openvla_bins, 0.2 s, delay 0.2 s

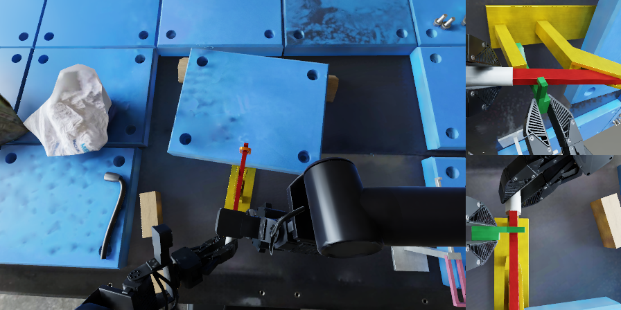R 39 177 614, -28 18 94, 18 -96 23, 18. L -7 242 648, 77 -21 60, 63 15 -76, 24. Camera 764, -4 -24 -97

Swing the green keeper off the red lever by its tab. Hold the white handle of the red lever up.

136 130 131 133 107 133 0 128 128 128 128 128 129 0
